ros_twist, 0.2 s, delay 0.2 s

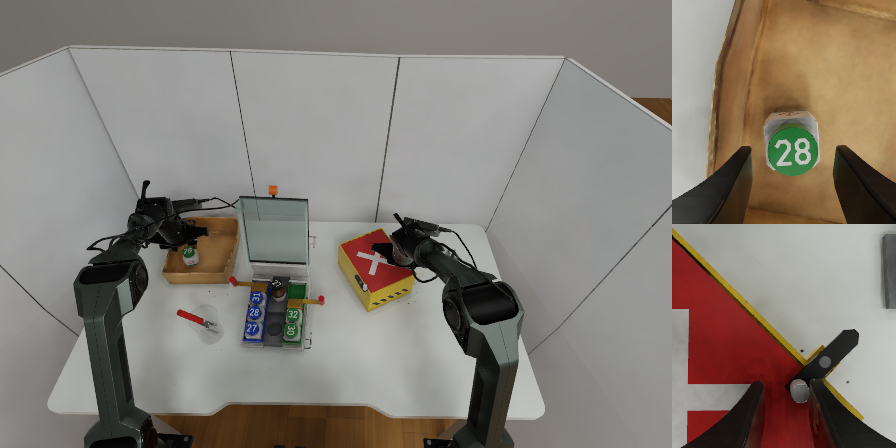R 458 -234 122, 38 -12 -92, -30 -95 0, 25. L 527 388 81, 25 5 -97, 20 -98 0, 46. Camera -103 -45 923, 65 -1 -76, 1 -100 2

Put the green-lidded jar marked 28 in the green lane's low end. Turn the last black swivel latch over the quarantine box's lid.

right_twist: {linear: {x: -0.084, y: 0.116, z: -0.004}, angular: {x: 0.00, y: 0.00, z: 0.00}}
right_gripper: {position: 0.025}
left_twist: {linear: {x: 0.001, y: 0.007, z: -0.010}, angular: {x: 0.00, y: 0.00, z: 0.00}}
left_gripper: {position: 0.047}
